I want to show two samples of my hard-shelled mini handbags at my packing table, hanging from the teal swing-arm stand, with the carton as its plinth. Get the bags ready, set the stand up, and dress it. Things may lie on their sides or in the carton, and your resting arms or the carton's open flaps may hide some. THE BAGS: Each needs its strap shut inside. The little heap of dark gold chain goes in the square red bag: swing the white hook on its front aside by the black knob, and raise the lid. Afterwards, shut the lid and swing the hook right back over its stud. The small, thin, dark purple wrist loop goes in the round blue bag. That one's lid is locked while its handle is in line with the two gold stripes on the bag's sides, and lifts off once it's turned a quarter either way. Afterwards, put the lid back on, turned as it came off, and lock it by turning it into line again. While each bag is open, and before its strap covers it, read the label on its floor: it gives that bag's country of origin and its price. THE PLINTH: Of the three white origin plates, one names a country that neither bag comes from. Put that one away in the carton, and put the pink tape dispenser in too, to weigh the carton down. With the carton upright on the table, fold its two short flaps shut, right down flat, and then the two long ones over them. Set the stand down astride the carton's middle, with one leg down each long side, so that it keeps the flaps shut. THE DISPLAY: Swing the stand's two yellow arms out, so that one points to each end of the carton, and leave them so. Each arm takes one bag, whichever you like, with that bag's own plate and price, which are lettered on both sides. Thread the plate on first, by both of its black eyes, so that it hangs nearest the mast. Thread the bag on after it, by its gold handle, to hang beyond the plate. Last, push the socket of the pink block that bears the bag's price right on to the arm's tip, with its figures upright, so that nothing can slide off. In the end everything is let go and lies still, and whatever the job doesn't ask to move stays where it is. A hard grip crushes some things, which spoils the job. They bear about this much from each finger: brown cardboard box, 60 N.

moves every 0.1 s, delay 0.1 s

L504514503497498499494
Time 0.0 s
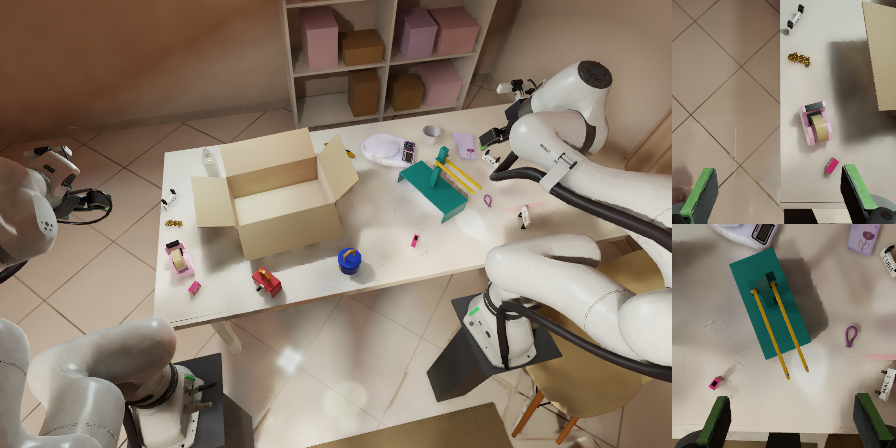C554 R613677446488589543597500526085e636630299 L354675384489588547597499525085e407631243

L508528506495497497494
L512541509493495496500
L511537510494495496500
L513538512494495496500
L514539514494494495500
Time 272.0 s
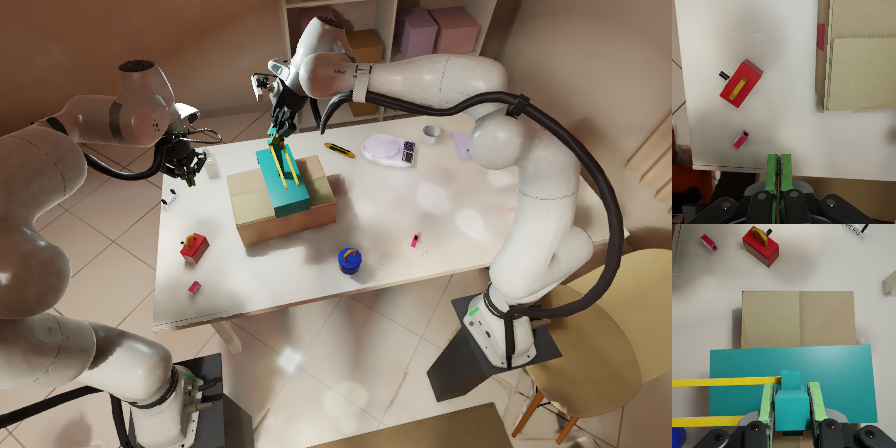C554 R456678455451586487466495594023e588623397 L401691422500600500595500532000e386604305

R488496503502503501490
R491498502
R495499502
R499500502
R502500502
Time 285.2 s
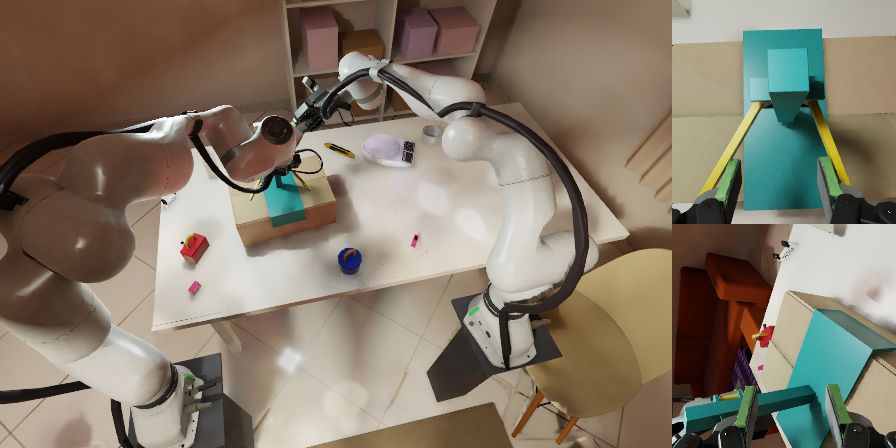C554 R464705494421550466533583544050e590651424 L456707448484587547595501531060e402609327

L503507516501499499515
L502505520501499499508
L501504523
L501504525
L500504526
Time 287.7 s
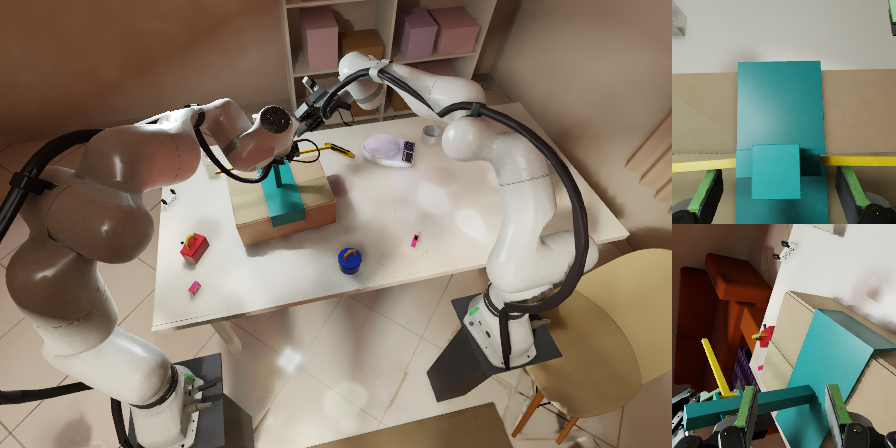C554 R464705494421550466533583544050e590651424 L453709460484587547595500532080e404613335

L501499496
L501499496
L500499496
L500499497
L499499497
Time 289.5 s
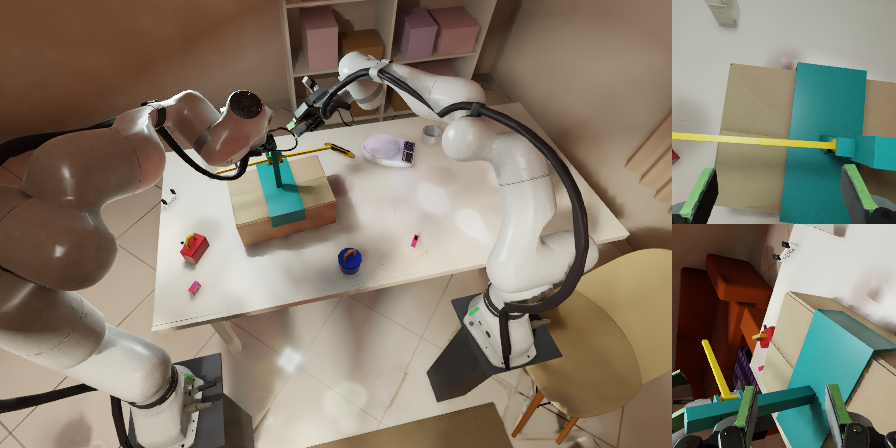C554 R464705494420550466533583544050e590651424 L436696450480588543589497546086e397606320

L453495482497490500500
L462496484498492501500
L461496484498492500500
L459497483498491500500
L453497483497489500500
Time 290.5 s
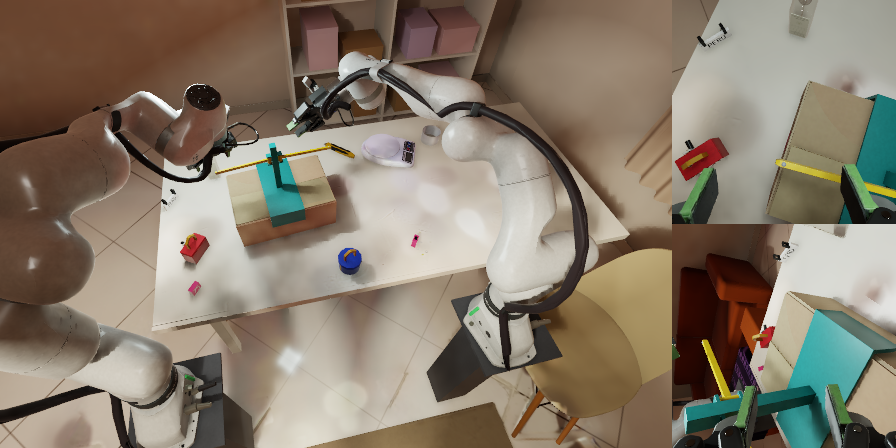C554 R464705494420550466533583544050e590651424 L408694445473590535578499563086e391604312

L466514495499488500500
L468519499499487500500
L464525502499486500500
L472521504500489501500
L473526509500489501500
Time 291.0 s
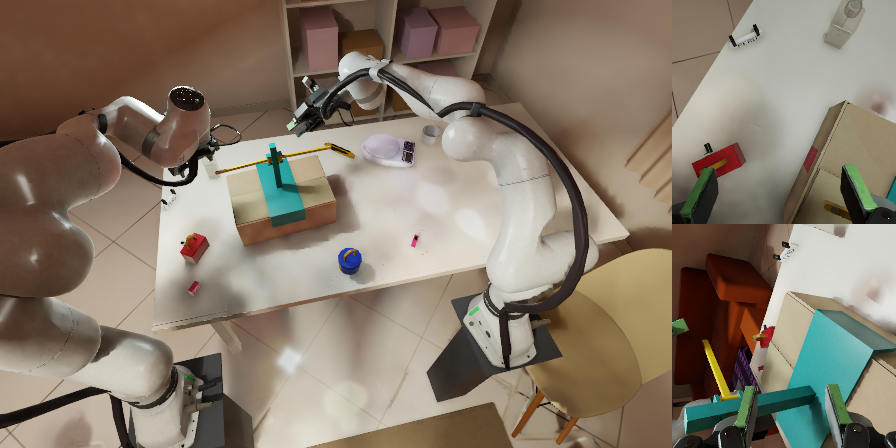C554 R464705494420550466533583544050e590651424 L395700444470591529569500572086e390605314

L475530514501489502500
L472535519502488502500
L478528518502491503500
L477529521502490503500
L475530523502490503500
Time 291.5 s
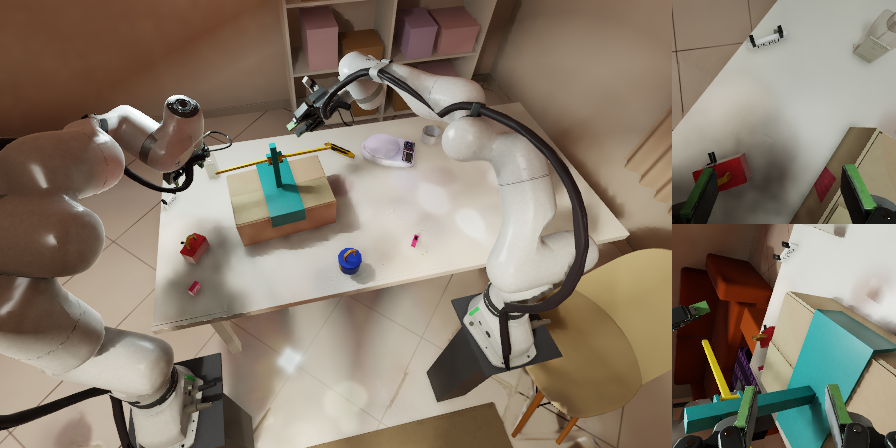C554 R464705494420550466533583544050e590651424 L386710446467591524560501580086e390606321

L472533525503488503500
L477527522503491503500
L476529522502491504500
L475530523502490504500
L472534525503489504500
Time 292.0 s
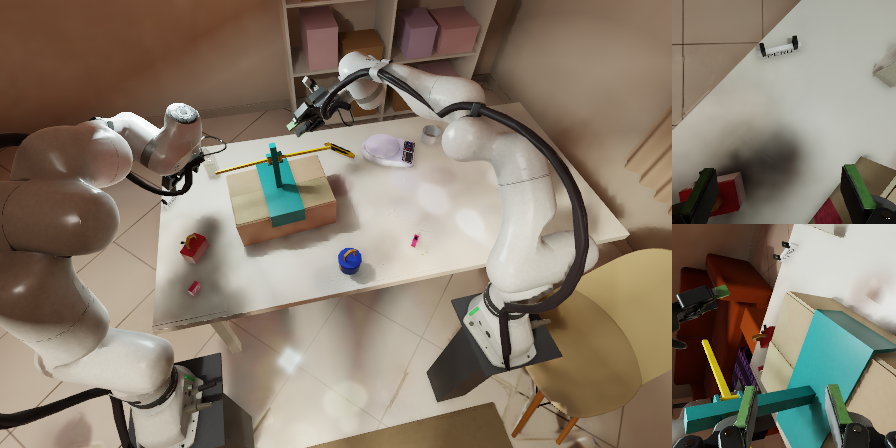C554 R464705494420550466533583544050e590651424 L378720450464591520551501586086e391609331

L477527522503491504500
L476530523503491504500
L474531524503490505500
L471534525503489505500
L476527522502492505500
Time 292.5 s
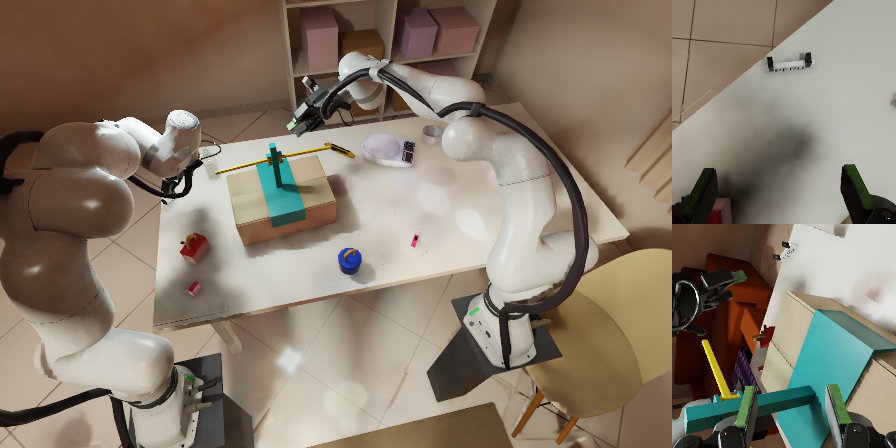C554 R464705494420550466533583544050e590651424 L370731455461591516541501591086e391614341

L475530523502491505500
L474532524503491505500
L471535525503489505500
L476528522503492505500
L475531522503492505500
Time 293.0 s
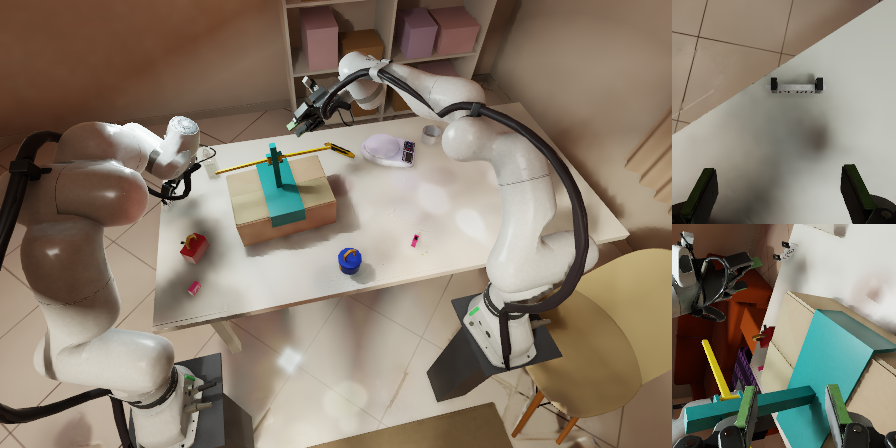C554 R464705494420550466533583544050e590651424 L361742460458590512531502595086e391621351

L475531523503491505500
L474532523503490505500
L477529521503492505500e497529528
L481528518503493505500e497526525
L485525516503495504500
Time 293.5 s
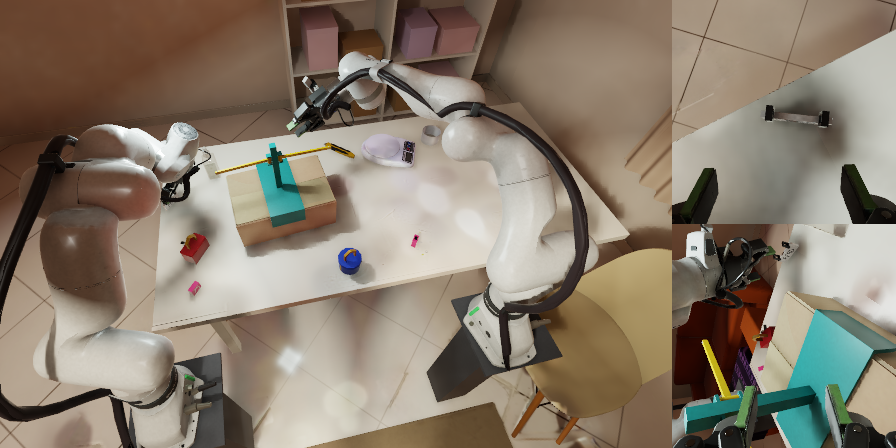C554 R464705494420550466533583544050e590651424 L353752464455589508521502598086e390629360

L489522514503497504500
L491519512503498504500
L493516511502498503500
L493514509502498503500
L493512509502499503500
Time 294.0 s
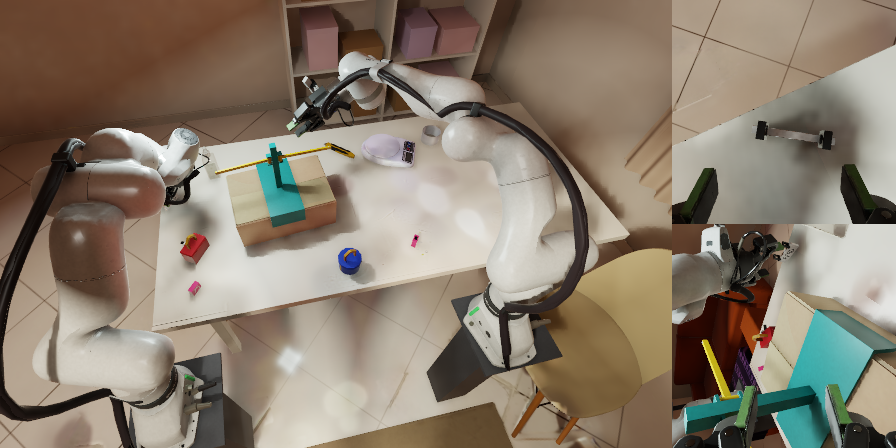C554 R464705494420550466533583544050e590651424 L350759466453588507518502598086e389634365

L494512508502499503500
L494513508502499503500
L495511508502499503500
L496508507502499503500
L497506507502499503500
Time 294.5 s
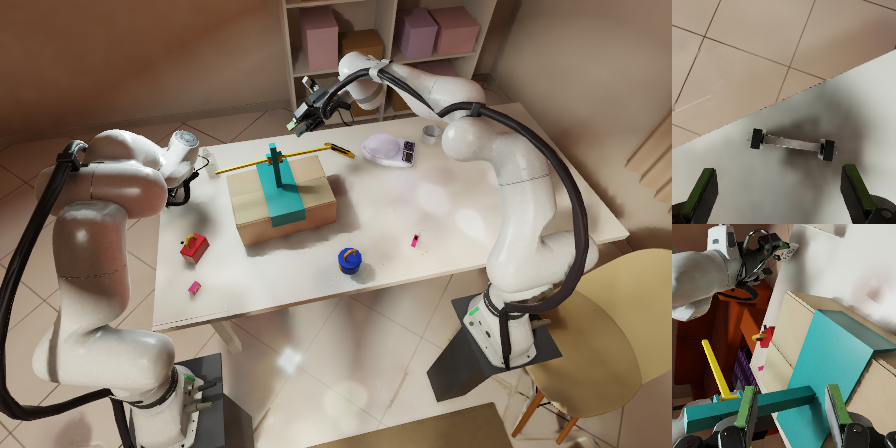C554 R464705494420550466533583544050e590651424 L349762467453588506517502599086e388636367

L498504506502499503500
L498503506502499503500
L498503505502499503500
L498503505502500503500
L499503503
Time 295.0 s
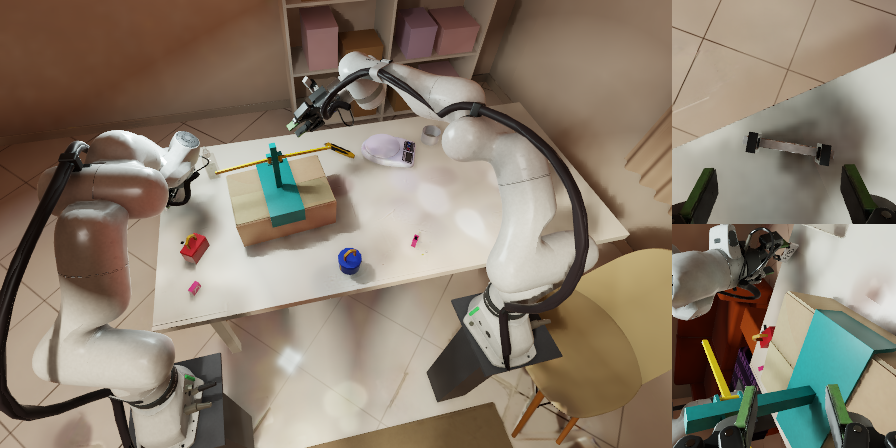C554 R464705494420550466533583544050e590651424 L348762468452587507516501599086e388637367

L500502502
hold
hold
hold
hold
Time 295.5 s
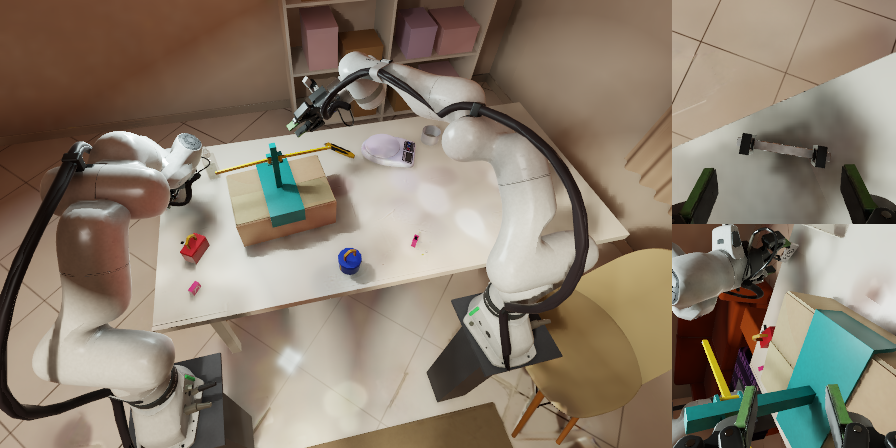C554 R464705494420550466533583544050e590651424 L348764469451587508516500599086e389638368

L499499499
L499499499
L499499499
hold
hold
hold
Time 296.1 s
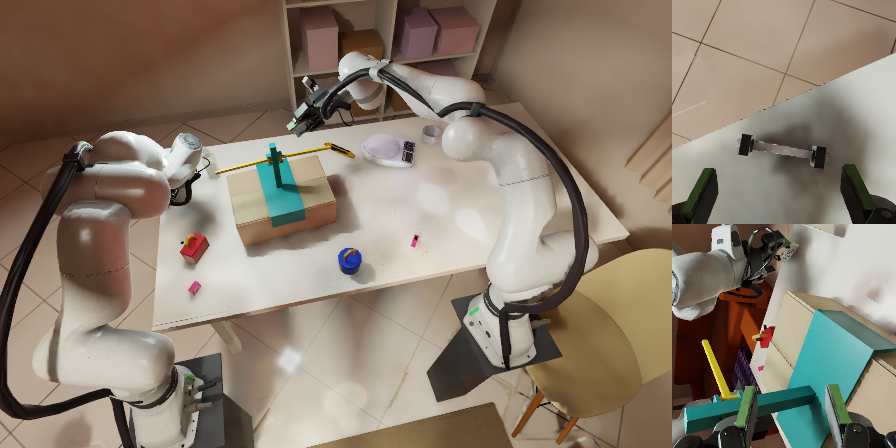C554 R464705494420550466533583544050e590651424 L348763469450586508516500599086e389638368

L499503500500507499500
L497507501500514499500
L495512500499517499500
L494515497498516499500
L494515496498512499500
L495515497498508499500
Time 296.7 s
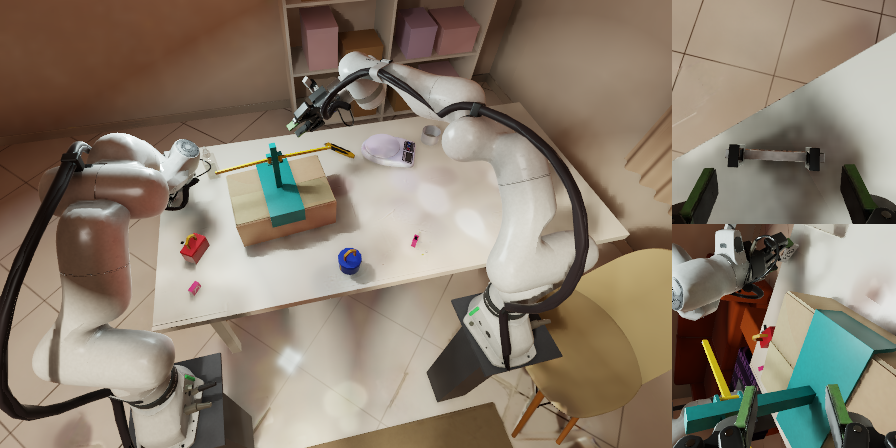C554 R464705494420550466533583544050e590651424 L347766470452586516529499596086e388638368

L497511498498505499500
L497510499498504499500
L497509500498503500500
L496509501498503500500
L495510502
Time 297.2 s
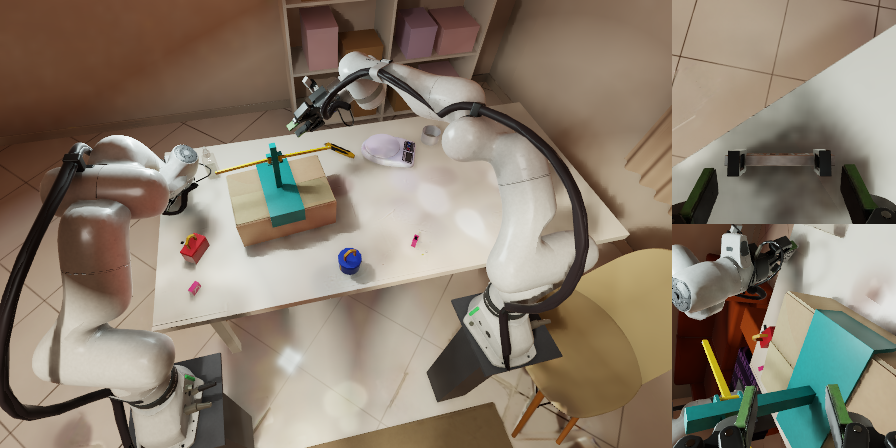C554 R464705494420550466533583544050e590651424 L346769469452586517532499595086e387640369

L495511503
L495510504
L495508504
L496505505
L496503504
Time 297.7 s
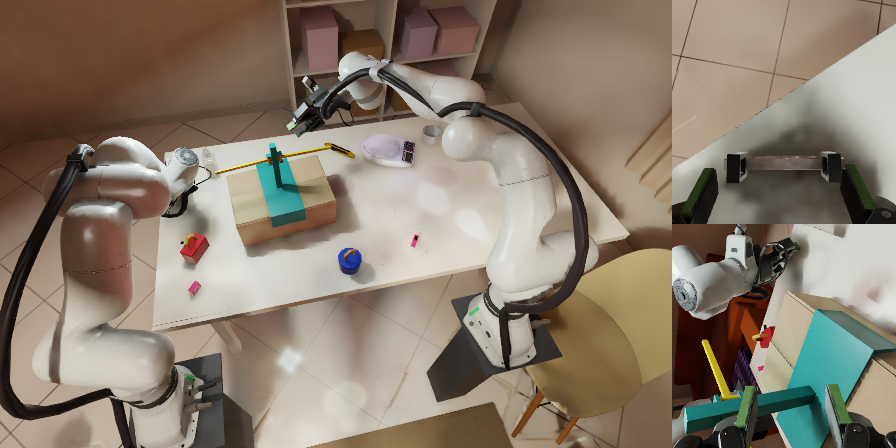C554 R464705494420550466533583544050e590651424 L346772469452586516533500594086e387641370

L497502504
L497501504
L497502503
L498502502
L500502501
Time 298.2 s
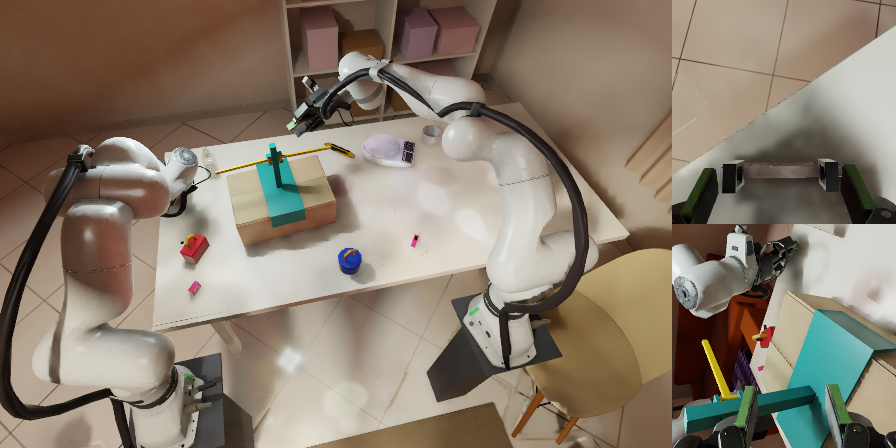C554 R464705494420550466533583544050e590651424 L345772470452586517534500594086e387642371

L502501501
L503501500
L503500500
hold
hold
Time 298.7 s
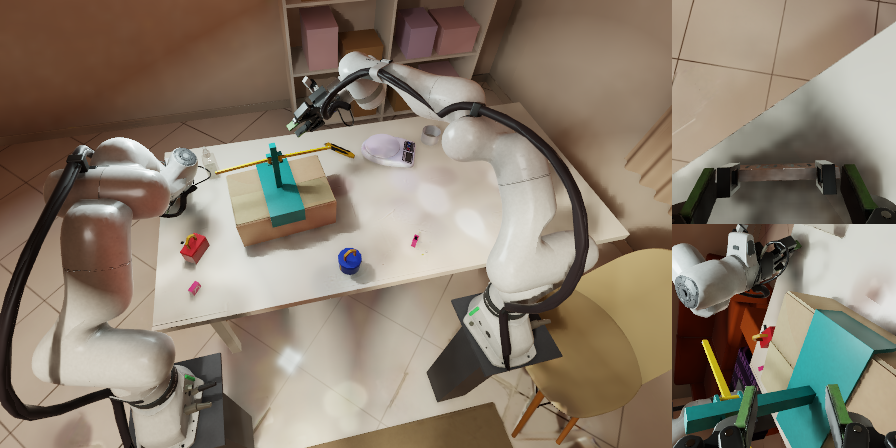C554 R464705494420550466533583544050e590651424 L345773470453587517535500594086e386642371

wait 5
L504485498
L508470496
L511456494
L512446490
L510457487
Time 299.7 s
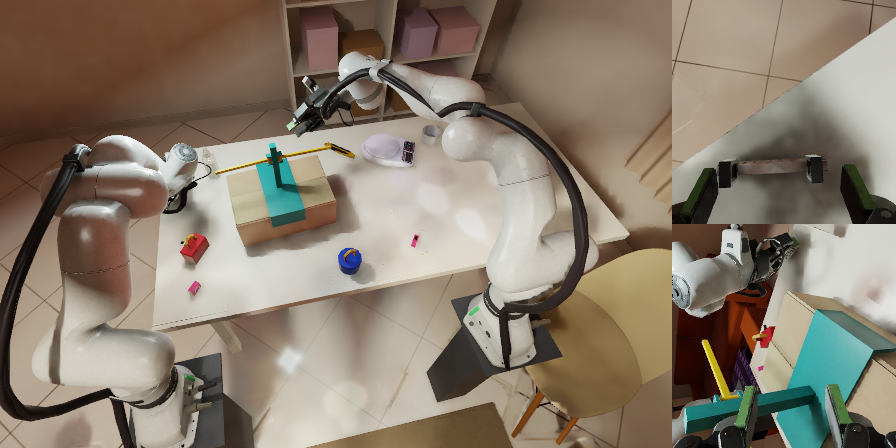C554 R464705494420550466533583544050e590651424 L346767472453586519535499593086e386640369

L508473484
L506488483
L504498484498498499500
L504500485
L504499487
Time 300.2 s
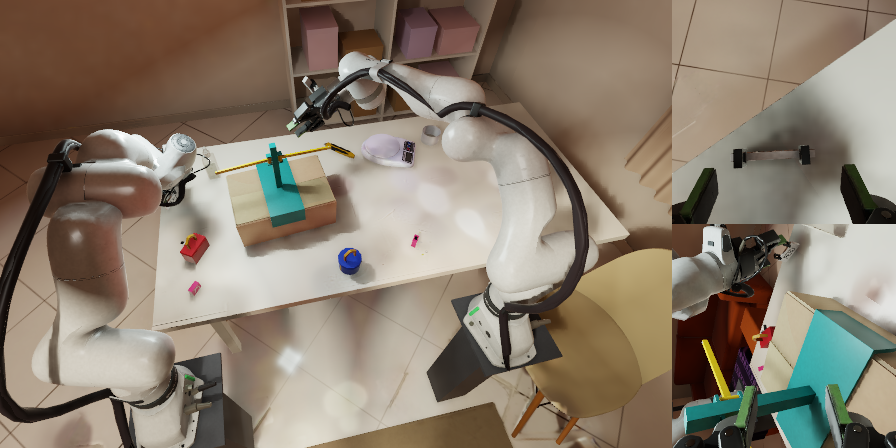C554 R464705494420550466533583544050e590651424 L348759471453586519536499593086e387634365

L503497490
L502495494
L500495497
L499496499
L498499500
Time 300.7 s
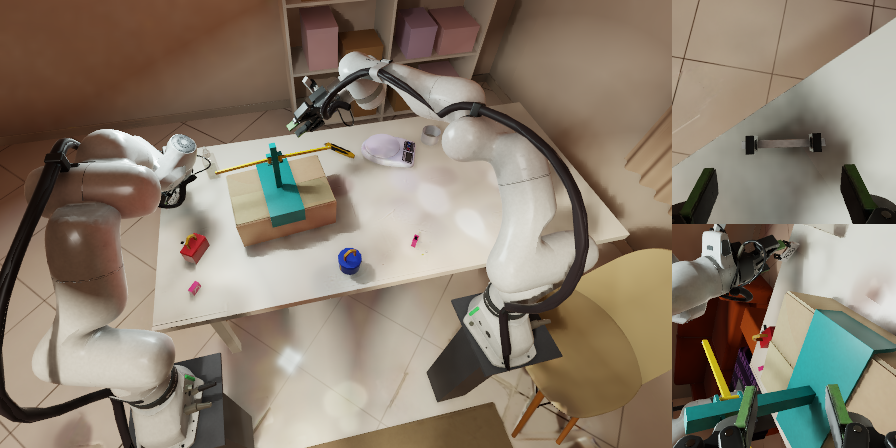C554 R464705494420550466533583544050e590651424 L349758469453587517534500594086e387633364

L498501500
L498502501
L499502502
L500501502
L500501503
